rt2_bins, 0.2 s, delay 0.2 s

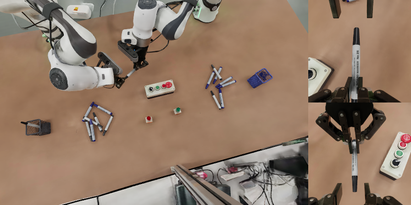R 446 -175 212, -31 47 -83, 86 51 -3, 40. L 389 -86 169, 17 -28 -95, -85 -52 0, 13. Camera 827 -93 951, -26 7 -96, 24 97 0

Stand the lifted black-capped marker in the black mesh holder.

0 128 130 128 130 128 129 137 128 128 128 128 128 128 254
